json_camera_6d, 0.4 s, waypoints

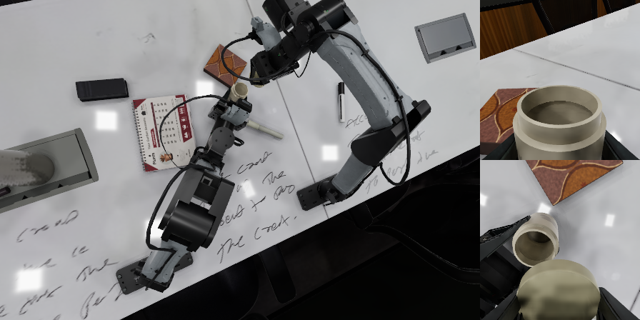R 54 -218 667, -41 14 90, 79 -44 43, 51. L -10 -190 746, 33 -91 25, 87 40 31, 49. Camera 775, 22 -7 -97
{"right": {"position": [0.054, -0.218, 0.667], "rotation": [-0.460, -0.885, -0.069, 0.787, -0.442, 0.429], "gripper": 0.051}, "left": {"position": [-0.010, -0.190, 0.746], "rotation": [0.377, -0.112, -0.919, 0.865, 0.397, 0.307], "gripper": 0.049}}

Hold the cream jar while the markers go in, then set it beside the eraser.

{"right": {"position": [0.029, -0.241, 0.691], "rotation": [-0.513, -0.852, -0.109, 0.776, -0.514, 0.366], "gripper": 0.011}, "left": {"position": [-0.086, -0.186, 0.683], "rotation": [0.125, -0.097, -0.987, 0.835, 0.548, 0.052], "gripper": 0.007}}
